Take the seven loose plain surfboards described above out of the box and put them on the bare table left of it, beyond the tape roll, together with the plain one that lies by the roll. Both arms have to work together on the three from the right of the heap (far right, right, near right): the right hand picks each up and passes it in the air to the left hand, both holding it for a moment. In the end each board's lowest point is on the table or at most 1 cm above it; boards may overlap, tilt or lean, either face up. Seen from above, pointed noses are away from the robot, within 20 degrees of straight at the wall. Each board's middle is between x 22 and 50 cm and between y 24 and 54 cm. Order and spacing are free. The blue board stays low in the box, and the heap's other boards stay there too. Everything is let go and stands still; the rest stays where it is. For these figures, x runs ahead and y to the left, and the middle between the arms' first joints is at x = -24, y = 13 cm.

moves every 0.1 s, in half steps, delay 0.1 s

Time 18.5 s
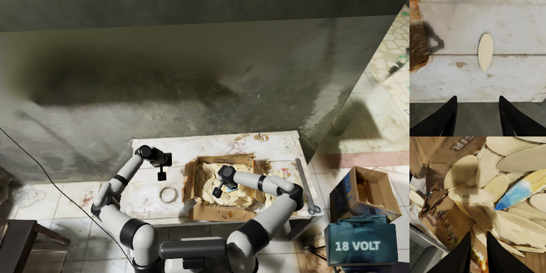C555 R533802383542591497434533567016e570707332 L438795415497595530400499493043e401724329

R505502530497474488500
R507502528497478488500
R503502528495478486500e465490520
R503502530495474486500e461488522
R499500530496476490500
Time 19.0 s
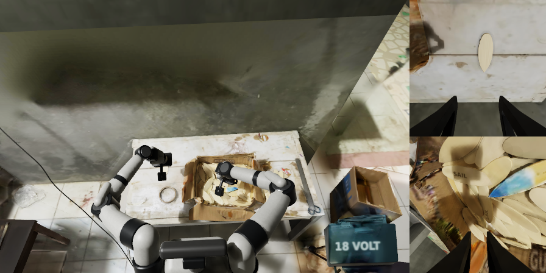C555 R535803390552586502426544551016e564707336 L438795415497595530400499493043e401724329

R499500530496476490500
R505502532497476488500
R503502530497478488500
R501504528497476488500e463494516
R501504530495474488500e461494516
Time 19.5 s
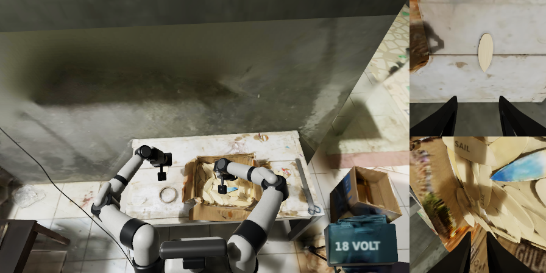C555 R535803397559580510422553533016e558707340 L438795415497595530400499493043e401724329

R499500530496476490500
R496500534498476490500
R501502532497474488500
R501504528495478488500
R501510522494480490500
